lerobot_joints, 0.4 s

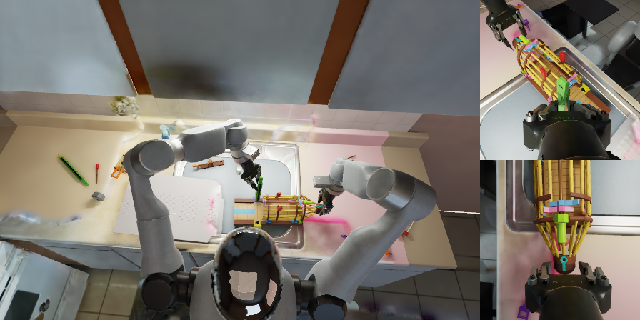R joints -103 -69 28 106 67 0 -41, 388 -319 70, -7 5 -100, 100 3 -6, 56. L joints 126 75 -74 -81 -69 -7 65, 422 -45 154, -31 -39 -87, -77 64 -1, 19. Camera -95 11 1228, 52 3 -85, 6 -100 1
{"right_j1.pos": -103.2, "right_j2.pos": -68.7, "right_j3.pos": 27.6, "right_j4.pos": 105.9, "right_j5.pos": 67.5, "right_j6.pos": 0.2, "right_j7.pos": -41.4, "right_grip.pos": 55, "left_j1.pos": 125.6, "left_j2.pos": 74.6, "left_j3.pos": -73.5, "left_j4.pos": -81.3, "left_j5.pos": -69.4, "left_j6.pos": -7.1, "left_j7.pos": 65.0, "left_grip.pos": 19}

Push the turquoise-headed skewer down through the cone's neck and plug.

{"right_j1.pos": -102.3, "right_j2.pos": -69.0, "right_j3.pos": 27.5, "right_j4.pos": 105.9, "right_j5.pos": 67.5, "right_j6.pos": 0.0, "right_j7.pos": -42.4, "right_grip.pos": 60, "left_j1.pos": 125.6, "left_j2.pos": 74.6, "left_j3.pos": -73.5, "left_j4.pos": -81.3, "left_j5.pos": -69.4, "left_j6.pos": -7.1, "left_j7.pos": 65.0, "left_grip.pos": 0}
